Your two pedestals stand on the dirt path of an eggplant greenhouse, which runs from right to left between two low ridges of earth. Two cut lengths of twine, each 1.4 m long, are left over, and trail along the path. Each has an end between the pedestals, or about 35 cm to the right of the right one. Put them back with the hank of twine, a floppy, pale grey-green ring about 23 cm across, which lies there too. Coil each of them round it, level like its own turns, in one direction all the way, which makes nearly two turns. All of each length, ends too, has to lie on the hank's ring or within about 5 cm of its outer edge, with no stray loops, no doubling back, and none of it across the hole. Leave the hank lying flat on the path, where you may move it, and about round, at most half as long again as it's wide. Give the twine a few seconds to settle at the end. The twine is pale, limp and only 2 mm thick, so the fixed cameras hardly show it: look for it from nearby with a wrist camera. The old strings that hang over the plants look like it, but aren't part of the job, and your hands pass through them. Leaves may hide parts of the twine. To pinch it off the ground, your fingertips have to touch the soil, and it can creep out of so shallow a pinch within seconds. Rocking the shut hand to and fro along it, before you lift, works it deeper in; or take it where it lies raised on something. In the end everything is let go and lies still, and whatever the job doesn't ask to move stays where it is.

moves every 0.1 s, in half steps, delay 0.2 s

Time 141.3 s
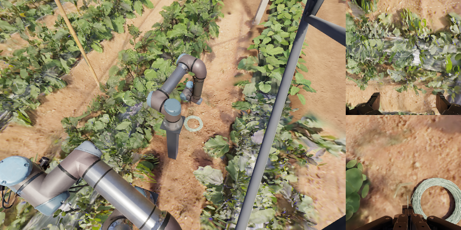C556 R556881559516598514539507408002 L360679296457589515470501405088

R475528475500502500498
R477528475
R476530471500504500498
R475532469
R475532469
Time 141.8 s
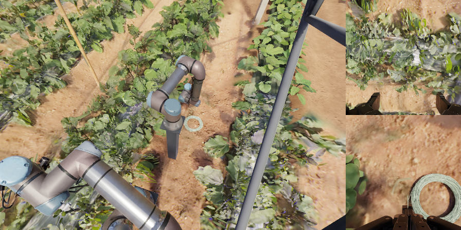C556 R552886556517598514539506408002 L360679296457589515470501405088

R475534469
R475534469499502498498
R478528472
R480528471
R481528469
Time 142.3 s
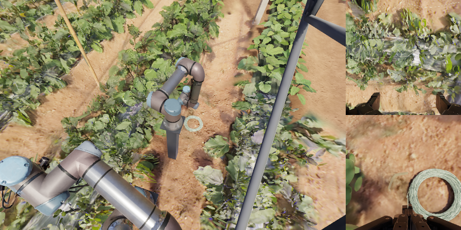C556 R549890552517598514537506407002 L360679296457589515470501405088

R483530466499502498498
R484532465
R484532463499504498498
R484532463
R484532463
